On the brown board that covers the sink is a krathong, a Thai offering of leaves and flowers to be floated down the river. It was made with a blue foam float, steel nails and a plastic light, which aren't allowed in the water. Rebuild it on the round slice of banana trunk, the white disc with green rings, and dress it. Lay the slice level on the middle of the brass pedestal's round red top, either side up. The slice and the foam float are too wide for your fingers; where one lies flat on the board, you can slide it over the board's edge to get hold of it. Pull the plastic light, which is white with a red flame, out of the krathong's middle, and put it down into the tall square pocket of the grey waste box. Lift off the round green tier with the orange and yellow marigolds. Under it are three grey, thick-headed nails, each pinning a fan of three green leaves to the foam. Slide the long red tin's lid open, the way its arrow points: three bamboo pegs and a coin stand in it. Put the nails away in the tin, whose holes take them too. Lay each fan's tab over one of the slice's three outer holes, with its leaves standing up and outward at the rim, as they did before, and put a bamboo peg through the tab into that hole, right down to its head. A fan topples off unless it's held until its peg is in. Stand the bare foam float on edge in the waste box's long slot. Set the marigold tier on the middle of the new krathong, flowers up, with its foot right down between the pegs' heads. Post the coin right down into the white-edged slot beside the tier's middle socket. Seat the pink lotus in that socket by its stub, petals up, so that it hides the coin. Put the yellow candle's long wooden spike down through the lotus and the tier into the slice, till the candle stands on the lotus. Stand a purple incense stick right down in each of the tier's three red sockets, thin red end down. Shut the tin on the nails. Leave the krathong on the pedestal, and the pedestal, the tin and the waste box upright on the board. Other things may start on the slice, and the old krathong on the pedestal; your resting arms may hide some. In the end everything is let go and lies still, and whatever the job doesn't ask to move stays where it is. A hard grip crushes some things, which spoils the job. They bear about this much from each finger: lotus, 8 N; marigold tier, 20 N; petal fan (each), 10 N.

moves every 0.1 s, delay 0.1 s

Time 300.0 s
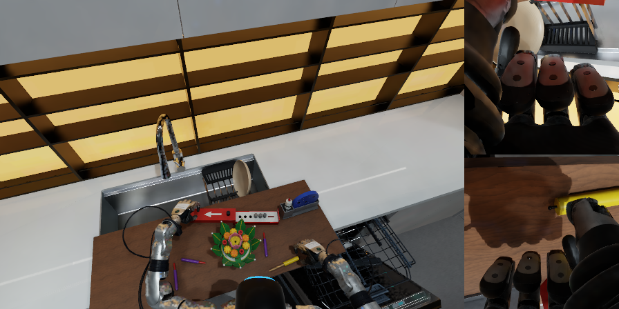C551 R561743317455587482536499407026e597704254 L461725351547588509517481597013e438716280

R502501500 L470521519497483486500
R502501501 L472519518497483486500
R502501501 L481511512498489491500
L486512509498491492500
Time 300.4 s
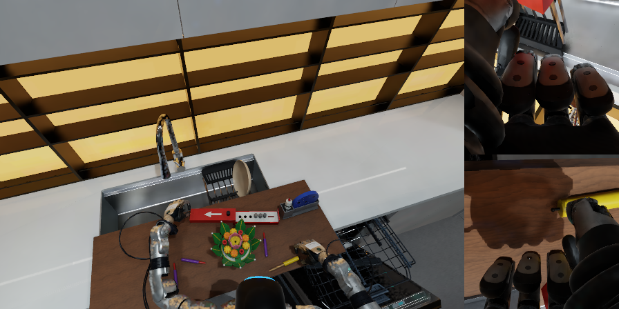C551 R562744317456588482536499407026e597704254 L451733358559579515494486599009e441719282

L489512508499491493500
L491513507499492493500
L495511504500494495500
L498509502500495496500
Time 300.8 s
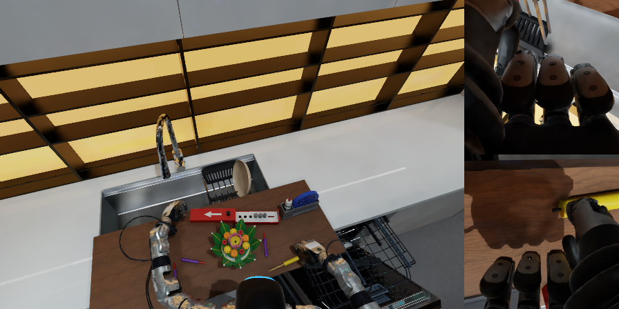C551 R562744317456588482536499407026e597704254 L448739360564575519482490598009e443721284

L500507501501496496500
L500505501501497497500
L501503501501497497500
hold
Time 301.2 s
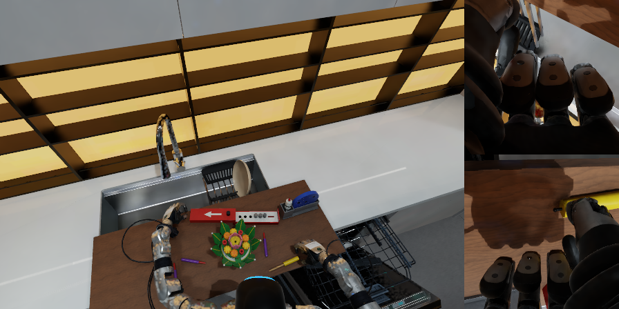C551 R562744317456588482536499407026e597704254 L448743361566572522477492597009e444723283

L500501501
L502500501502499498500
L502502500502499498500
L502499500
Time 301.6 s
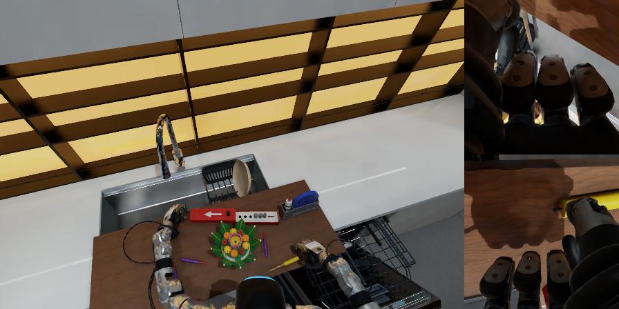C551 R562744317456588482536499407026e597704254 L447746360566571523474494596009e444724283

L502495501
L501494501
L501494501
L501495501
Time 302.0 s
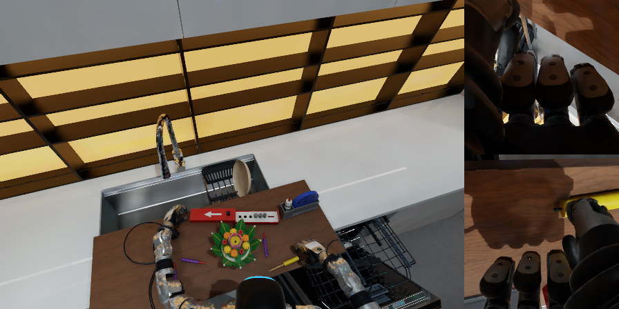C551 R562744317456588482536499407026e597704254 L448746360567571523473494596009e444724283

L501495501
L501495501
L501496501
L501497501
hold
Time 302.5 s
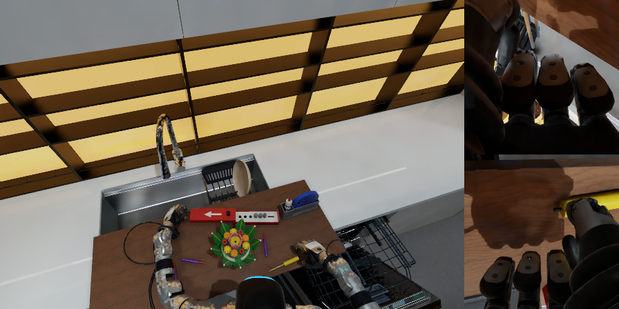C551 R562744317456588482536499407026e597704254 L448745361567570524474493596009e444724283

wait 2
L502499500
L503499499
L506500498499499500493
L508502497499499499493
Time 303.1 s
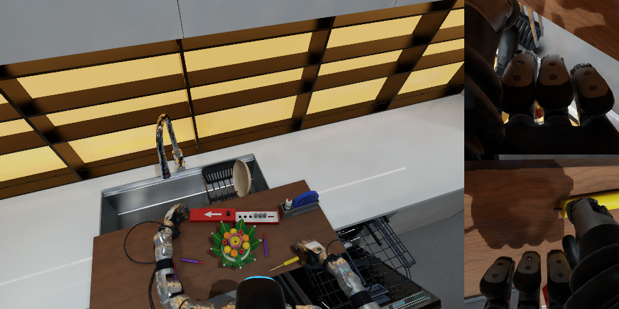C551 R562744317456588482536499407026e597704254 L449744361567570524474491596004e444724282

L513502498499501499500
L518502498499503498500
L525503499498505497500
L531504498497508495500
